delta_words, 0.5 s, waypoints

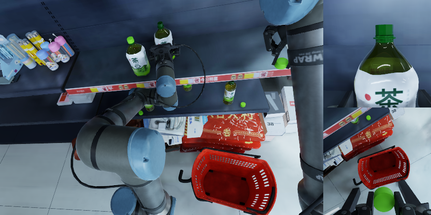R 255 397 357, -1 100 -1, 84 0 -54, 31. L -101 562 724, -3 9 100, 100 0 3, 87. Camera 674, -17 83 53, 98 19 0

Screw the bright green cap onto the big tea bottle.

R right 0 tipaway 0 close 31 L left 1 down 1 away 18 open 1
